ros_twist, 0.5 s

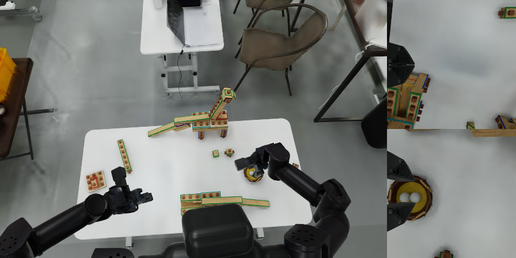R 429 -273 99, -1 4 -100, 97 24 0, 34. L 301 226 229, 20 -33 -92, 25 -89 38, 0. Camera 7 38 1464, 45 -2 -89, -7 -100 -1

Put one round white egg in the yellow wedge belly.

right_twist: {linear: {x: 0.019, y: -0.011, z: -0.024}, angular: {x: -0.07, y: 0.00, z: 0.03}}
right_gripper: {position: 0.032}
left_twist: {linear: {x: 0.006, y: 0.074, z: 0.003}, angular: {x: -0.07, y: -0.04, z: 0.09}}
left_gripper: {position: 0.000}
